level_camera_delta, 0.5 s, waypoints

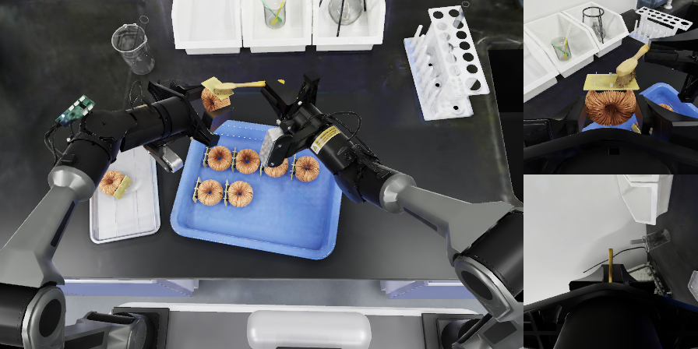R -25 621 404, -63 3 78, -29 92 -26, 4. L -129 635 388, 60 55 58, 71 -2 -71, 53. Camera 856, -6 93 36, 100 7 0

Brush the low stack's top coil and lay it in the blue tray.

R467510527499498498496 L500500500500500500460
